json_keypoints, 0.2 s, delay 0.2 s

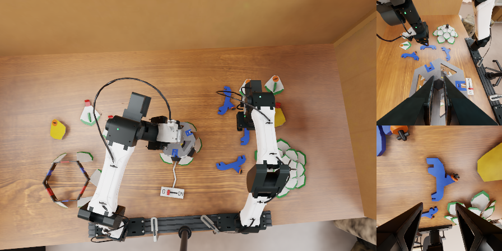R 381 -289 80, -24 -9 -97, -5 -99 11, 59. L 339 -3 272, -14 -73 -67, -99 13 6, 16. Camera 271 -28 1115, 12 -2 -99, -4 -100 1
{"right": {"points": [410.3, -277.3, 195.6, 382.8, -249.2, 75.5, 379.2, -328.0, 84.1]}, "left": {"points": [354.8, 84.4, 352.1, 320.9, -0.8, 272.7, 356.2, -5.3, 270.5]}}

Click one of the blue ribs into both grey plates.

{"right": {"points": [410.1, -277.2, 195.5, 382.7, -248.9, 75.3, 379.0, -328.2, 84.0]}, "left": {"points": [346.6, 87.9, 337.0, 319.9, -0.8, 260.1, 339.5, -4.4, 260.0]}}
